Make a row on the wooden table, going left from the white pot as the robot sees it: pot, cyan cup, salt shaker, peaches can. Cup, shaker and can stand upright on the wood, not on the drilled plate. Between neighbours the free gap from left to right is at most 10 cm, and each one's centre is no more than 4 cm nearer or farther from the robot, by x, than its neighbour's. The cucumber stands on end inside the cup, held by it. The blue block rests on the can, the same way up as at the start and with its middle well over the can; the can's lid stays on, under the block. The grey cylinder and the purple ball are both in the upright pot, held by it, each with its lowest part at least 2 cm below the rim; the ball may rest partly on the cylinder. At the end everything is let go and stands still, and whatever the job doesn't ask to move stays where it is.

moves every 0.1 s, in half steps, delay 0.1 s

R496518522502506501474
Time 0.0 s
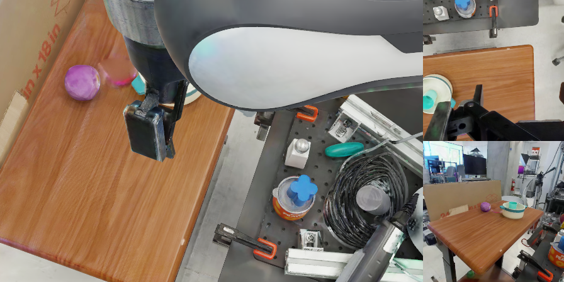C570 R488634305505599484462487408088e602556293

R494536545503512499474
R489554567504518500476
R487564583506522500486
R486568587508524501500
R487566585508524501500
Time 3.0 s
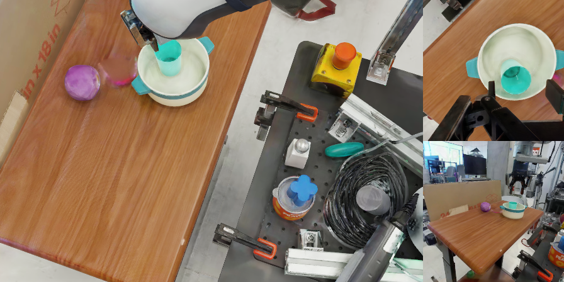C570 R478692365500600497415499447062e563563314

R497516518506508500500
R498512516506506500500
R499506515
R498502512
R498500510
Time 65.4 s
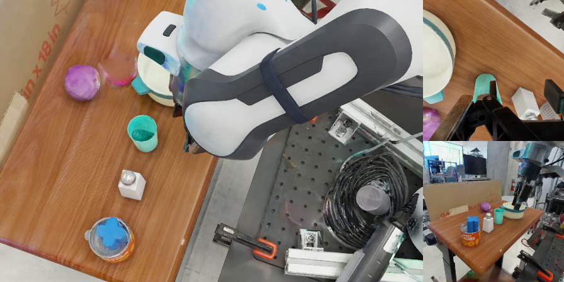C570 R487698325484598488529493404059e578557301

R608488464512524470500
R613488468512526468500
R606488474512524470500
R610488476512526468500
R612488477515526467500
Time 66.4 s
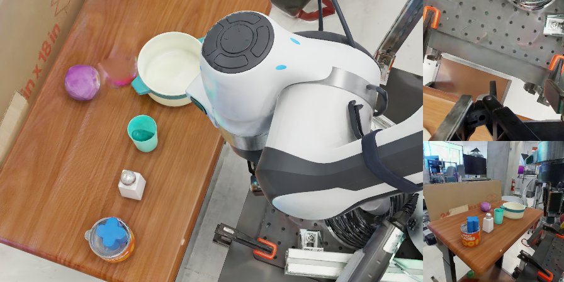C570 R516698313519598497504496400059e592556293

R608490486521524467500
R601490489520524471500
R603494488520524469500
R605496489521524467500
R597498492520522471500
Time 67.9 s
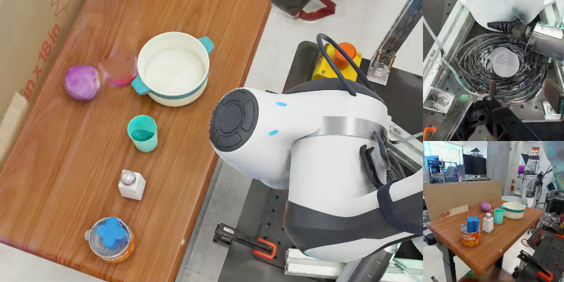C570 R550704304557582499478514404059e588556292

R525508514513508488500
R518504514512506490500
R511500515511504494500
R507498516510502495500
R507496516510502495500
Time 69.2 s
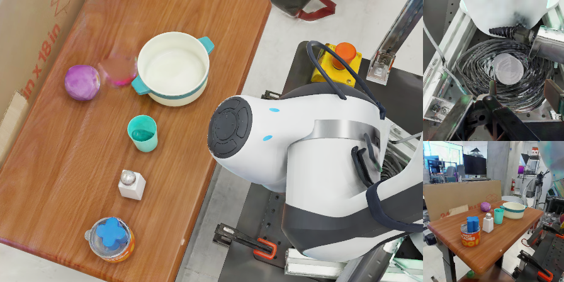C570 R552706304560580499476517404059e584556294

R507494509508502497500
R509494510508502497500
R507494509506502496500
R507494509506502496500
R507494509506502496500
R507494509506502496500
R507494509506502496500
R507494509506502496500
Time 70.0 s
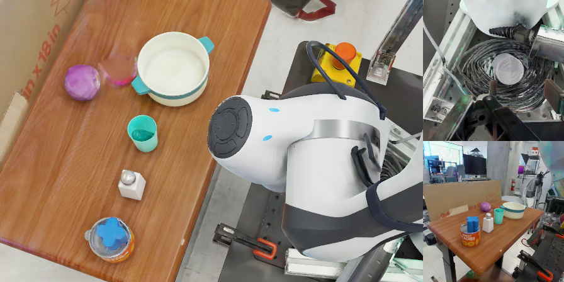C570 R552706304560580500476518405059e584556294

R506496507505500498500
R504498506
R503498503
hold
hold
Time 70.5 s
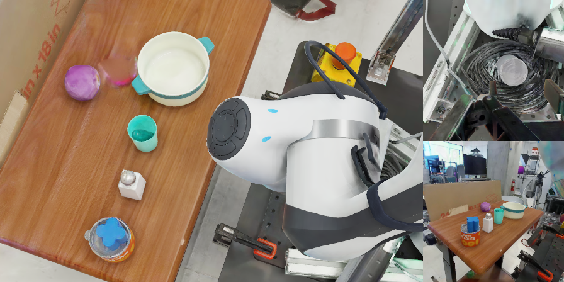C570 R553705305561579501476520405059e583556294

hold
R517516500
R532536500504500500500
R543552499
R548566499
R544562498
R537556499
R526546499
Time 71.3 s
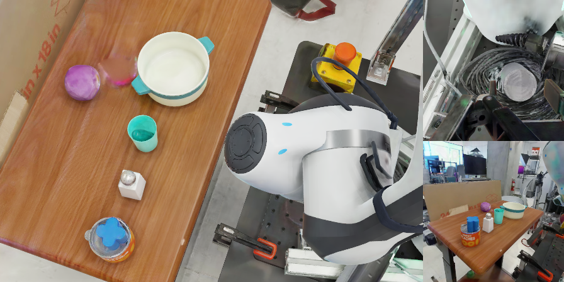C570 R560713306563578503477523406059e578557297

R520538499
R513528499
R509520499
R504514500
R504512501500500506500
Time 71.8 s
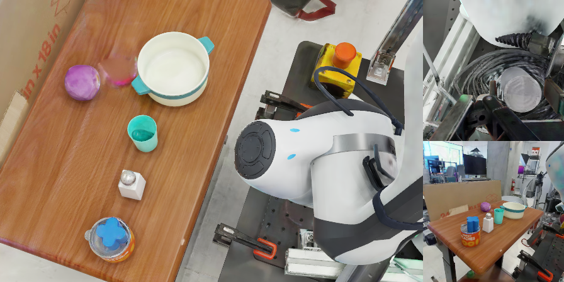C570 R562716305563577503477523405059e574558299

R504510501500500506460
R504510501500500506460
R504510501500500506460
R504512501500500506460
R504512501500500506460
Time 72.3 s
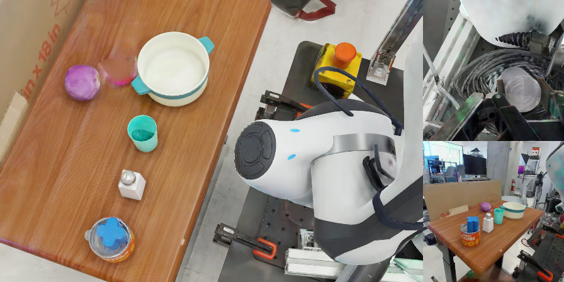C570 R562717305563578503477523405042e574558299

R502510501500500506460
R494492500500500504460
R484474498
R470446495
R458420492
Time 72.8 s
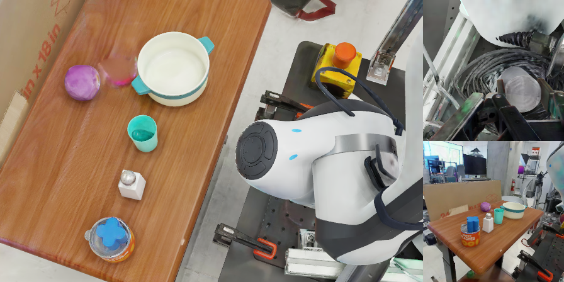C570 R562716306563578503476523406042e576558298

R448408491
R449406489497498507490
R461430489495496507490
R476454489495496507490
R492474486494496504490
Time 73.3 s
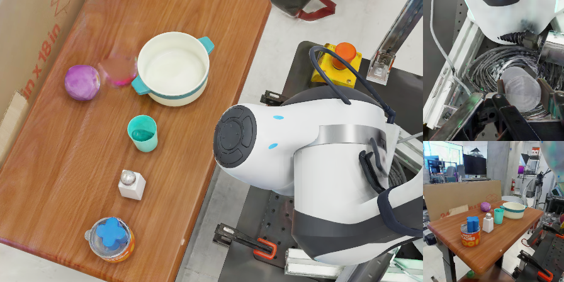C570 R555704306562578504475525406042e586556293

R501486485493498502490
R504490484492498499490
R504490484492498499490
R504490484492498499490
R502490484491498501490
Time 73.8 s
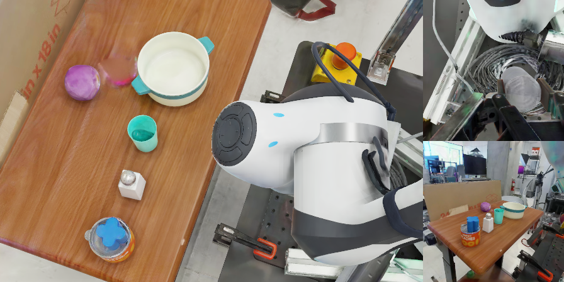C570 R554703306561579505475525406042e588556292

R502492484491498501490
R501492485493498502490
R501490485493498502490
R501492485493498502490
R501492485493498502490
R501490485493498502490
R501490485493498502490
R485472501492494505490
R466454517490490509490
R447444533488486515490
R434438548487484517490
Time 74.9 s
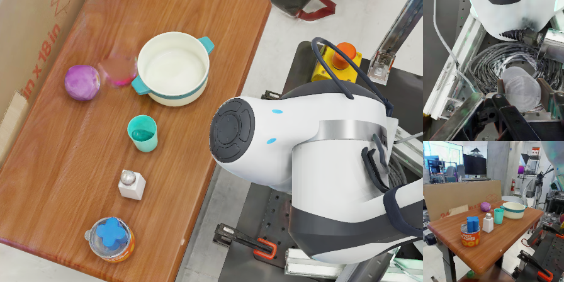C570 R550700307559581505477522405042e590556291

R431440557487484517490
R454454542489488511490
R452464541490488509490
R446470546492486510490
R434472554491484512490
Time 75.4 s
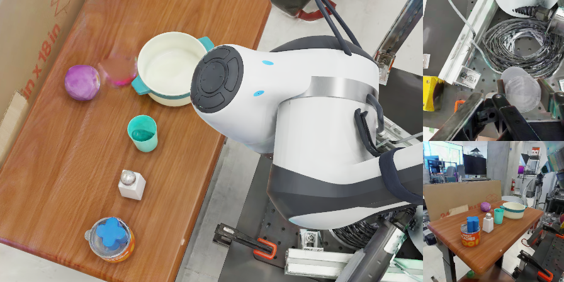C570 R540693317551586506481517403042e593556291

R446478539491486507490
R441484542490486509490
R435490546490484509490
R423490554489484513490
R437494542489486511490
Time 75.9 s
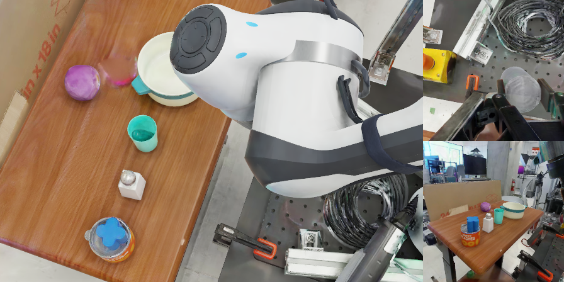C570 R529688325545589507487514402042e591556293

R433496545489486511490
R428496547489484511490
R416492556489482513490
R434496543489486511490
R431496546489486511490
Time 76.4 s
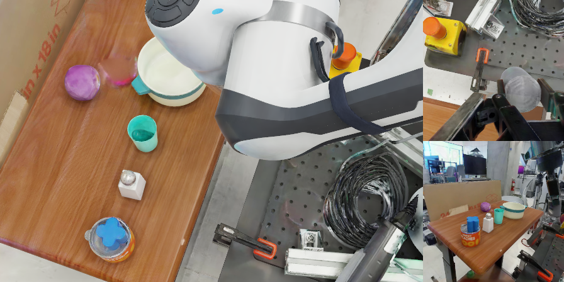C570 R519686333540592507492511401042e586556297

R427496549491484512490
R416492556491482513490
R434496543491486512490
R431496546491486512490
R427496551491484513490
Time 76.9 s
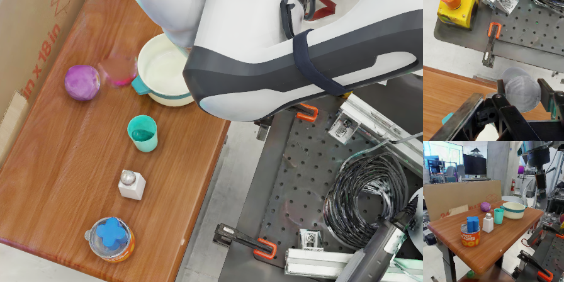C570 R508684342533594505497507400042e580557302

R416492558492482516490
R432494542493484512490
R430498544491484512490
R424500546491484513490
R413498554490482515490
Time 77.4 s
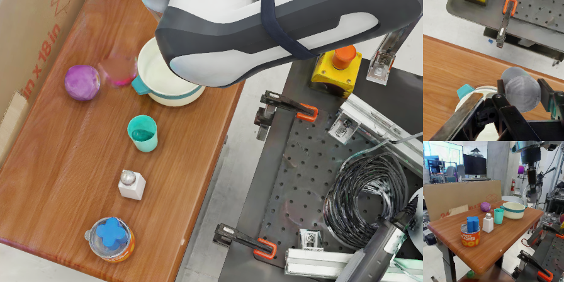C570 R497682351526596505504505400042e575558306

R430500542491486513490
R432524538491486513490
R431544534491486513490
R429558535489486513490
R441578526489488511490
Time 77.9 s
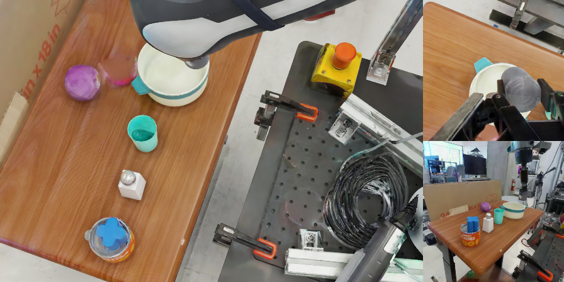C570 R487685360519598505510503401042e568561312

R455590517491492507490
R467592509493494506490
R473574503494494504490
R482558502496494505490
R490544505498494506490
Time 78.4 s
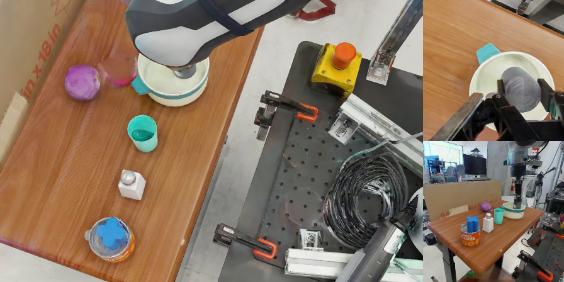C570 R483701362518598502512500401042e560566318

R494536504499496504490
R499532504499494504490
R501528503499494504490
R504522501500494504490
R509516504500494504490
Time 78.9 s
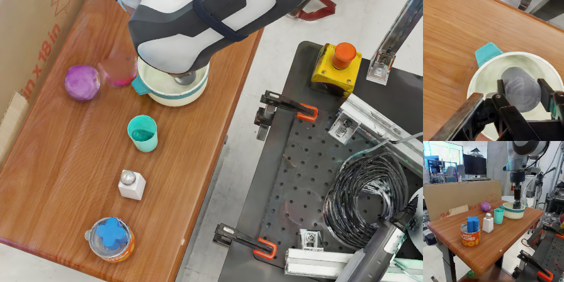C570 R483706363518598501511499401042e557568320

R514512503500494504490
R516510502500494504490
R515508501500494504490
R511504500500492504490
R506500500500492504490
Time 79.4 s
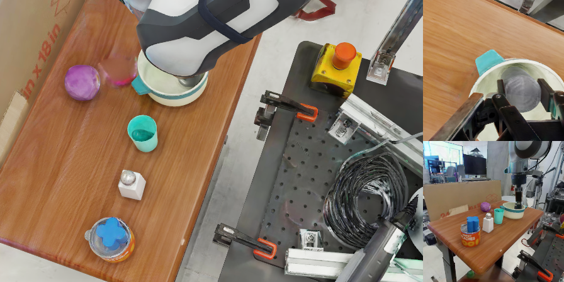C570 R485708363518598501511499401042e557568321

R503498499500492504490
R503496499500494504490
R503496499500494504490
R503496499501494503490
R503496499501494503490
R503496499500494504490
R503496499500494504490
R503496499500494504490
R503496499500494504490
R503496499500494504490
R503496499500494504490
R503496497
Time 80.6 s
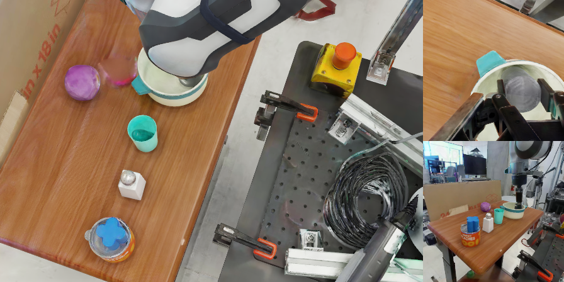C570 R485708363517599502512500401042e557568321

R503496497
R504496495
R501496496
R500498496
R498498495
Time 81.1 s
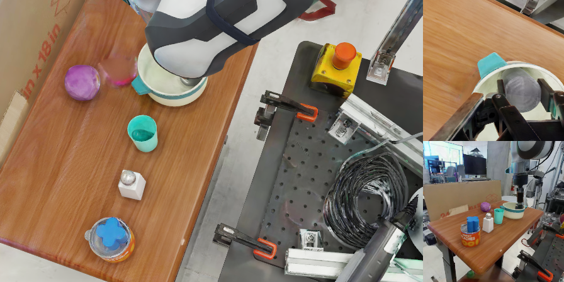C570 R486708364516599502514500401042e558568320

R497498497
R497498497
R497496497498500499514
R497496497498500499514
R497496497498500499514
R497496497498500499508
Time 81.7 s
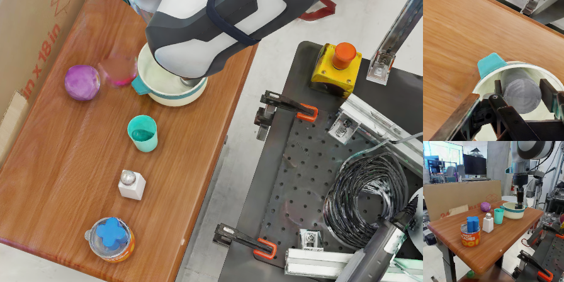C570 R486708364516599502514500401056e558567320

R483470494500504500500
R469446492499508502500
R443438487499514502532
R424440481499522504532
R408452477499528504530
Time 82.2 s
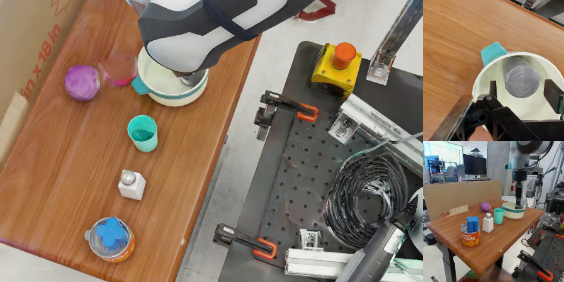C570 R481701364512599503512502401068e559567318

R429472479497524501520
R424486479496524499511
R417494481496526500500
R400498481496530500500
R417504483494524500500
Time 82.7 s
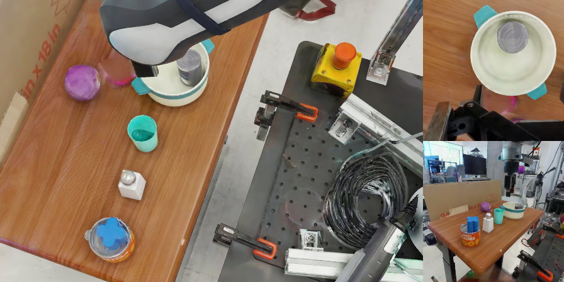C570 R467695361508600503500503400088e556568317

R413504481494526500500
R408502482496528500500
R398498480496530500500
R415502480496524499500
R420514480494526500500
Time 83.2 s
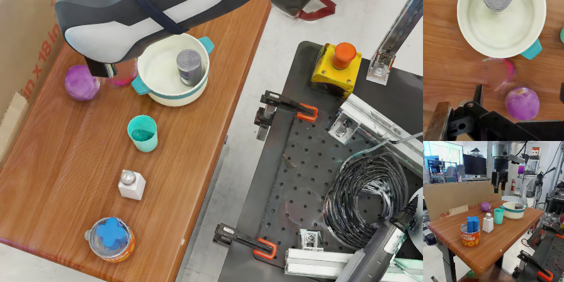C570 R453692359504600502488503401088e550572319

R425526482494528500500
R428532485494528500500
R435532486496526500500
R447528488496522499500
R459532489496520499500
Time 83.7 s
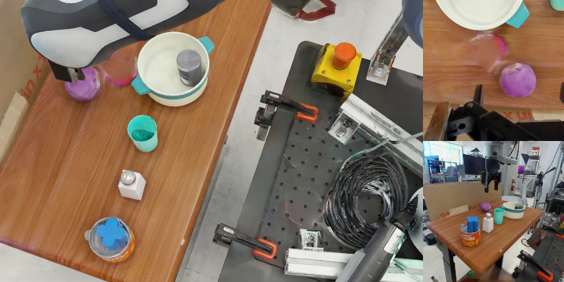C570 R443694358501600501476502403088e544576320

R469534490496518499500
R477536493496516499500
R479536494496516499500
R478536496497514501500
R476536495497514501500
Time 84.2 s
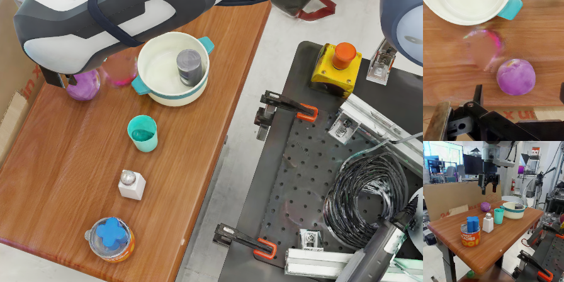C570 R441698357501600501471501404088e542579320

R477534493497514501500
R479528492497512501500
R481522493497510501500
R483518494498510499500
R485516494498510499500
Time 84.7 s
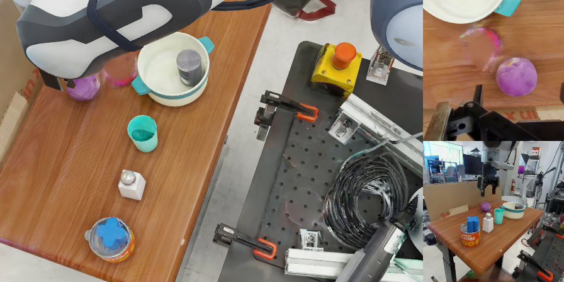C570 R440700357500600500469500405088e541580321

R485516494498508499500
R485516494498508499500
R485516494498508499500
R485516494498508499500
R485516494498508499500
R485516494498508499500
R485516494498506499500
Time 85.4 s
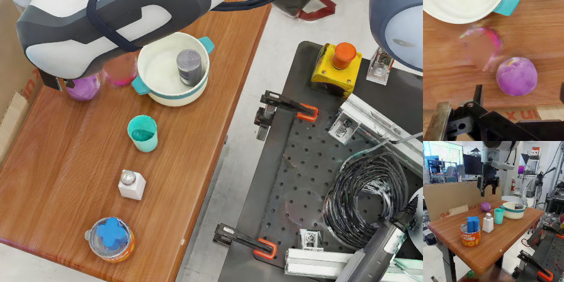C570 R440700357500600500467500406088e540580321

R489512496
R492508499
R497502501
hold
hold
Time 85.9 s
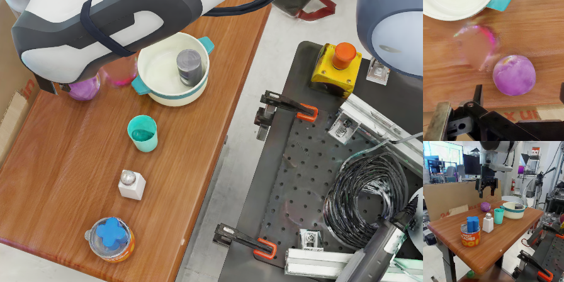C570 R438702356500600500465500406088e539582321

hold
R496522499
R492546499
R489566500
R489580502
R490572505
R492560505
